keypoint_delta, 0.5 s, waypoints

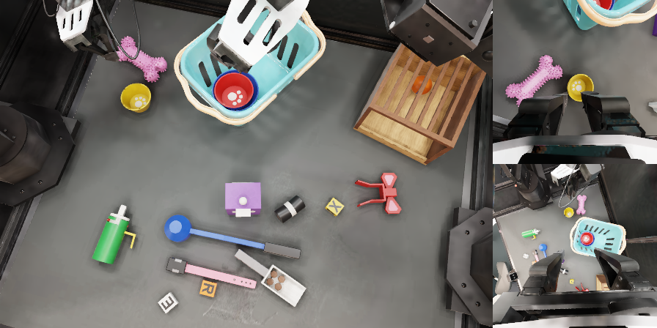R -18 367 272, -45 86 25, 48 0 87, 70. L -247 567 385, 32 93 -17, 19 -24 -95, 27. Camera 700, -1 96 29, 100 1 0

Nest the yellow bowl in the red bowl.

R500500500498500496502500504 L493566499500497493493502500
